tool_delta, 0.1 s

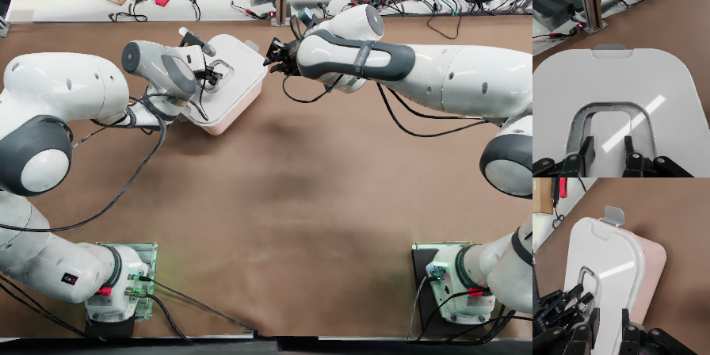R -5 797 617, -65 72 24, 68 69 -25, 24. L -188 877 652, 40 79 46, 76 -1 -65, 32. Camera 1051, -2 95 32, 100 2 0

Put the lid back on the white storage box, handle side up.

R500500500500500500499 L507498499501501500488
